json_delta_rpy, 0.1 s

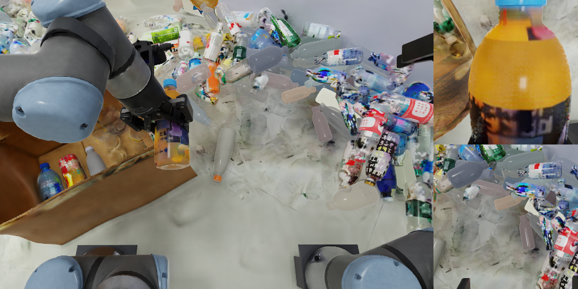R 372 -356 595, 43 0 -90, 2 -100 0, 88. L 317 104 432, -9 -27 -96, 5 -96 26, 66. Camera 74 6 937, 38 0 -92, 0 -100 0

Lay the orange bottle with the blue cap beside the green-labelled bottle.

{"left": {"position": {"x": 13.0, "y": 19.7, "z": -3.3}, "rotation": {"roll": 0.2, "pitch": 1.2, "yaw": 1.9}, "grip": 0.30}}
